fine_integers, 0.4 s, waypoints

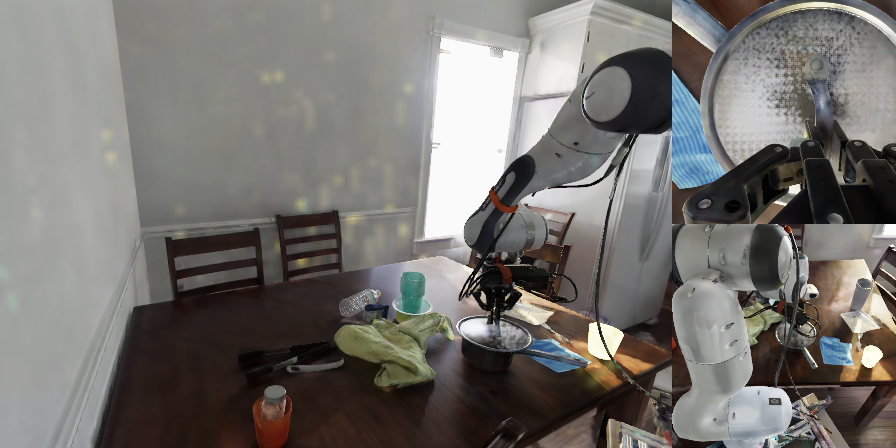R 371 362 135, 0 -7 -100, -56 83 -6, 13. Camera -560 196 592, 76 60 -23, 62 -78 2
37091,36164,13541,9048,-29832,1025,1340

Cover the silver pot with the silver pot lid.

38139,37328,13374,8892,-30313,809,0
